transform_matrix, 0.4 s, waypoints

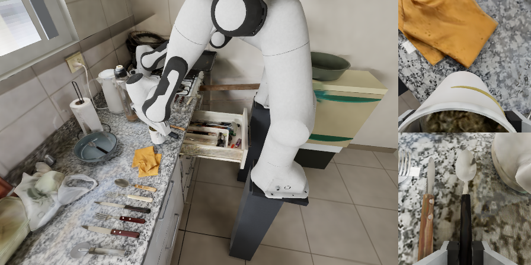R 773 -184 39, 1 27 -96, 100 4 2, 12. L 518 213 93, -11 -13 -99, 87 -49 -3, 75. Camera 169 837 694, 17 -73 -67, -97 -23 0
right matrix: -0.045 0.999 0.007 0.773 0.962 0.042 0.270 -0.184 0.270 0.019 -0.963 0.039; gripper: 0.012
left matrix: 0.481 0.870 -0.105 0.518 0.860 -0.492 -0.134 0.213 -0.168 -0.026 -0.985 0.093; gripper: 0.075

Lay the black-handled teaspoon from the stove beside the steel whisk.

right matrix: 0.034 0.999 0.006 0.748 0.963 -0.035 0.269 -0.191 0.269 -0.004 -0.963 0.074; gripper: 0.007
left matrix: 0.525 0.846 -0.090 0.483 0.834 -0.533 -0.145 0.214 -0.171 0.001 -0.985 0.084; gripper: 0.071
